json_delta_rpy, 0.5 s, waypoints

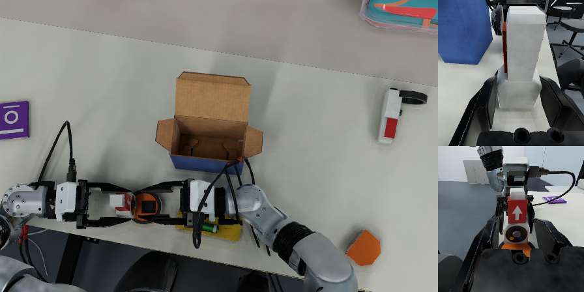R 186 119 81, -29 96 -2, 96 29 0, 38. L 174 164 41, 29 -94 -19, -96 -29 1, 42. Camera 115 -26 899, 24 7 -97, 28 -96 0

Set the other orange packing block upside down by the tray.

{"right": {"position": {"x": 7.2, "y": -19.2, "z": 1.0}, "rotation": {"roll": 0.2, "pitch": 0.1, "yaw": -0.4}}, "left": {"position": {"x": 18.8, "y": 11.6, "z": 30.3}, "rotation": {"roll": 0.1, "pitch": 0.6, "yaw": 5.3}, "grip": 0.35}}
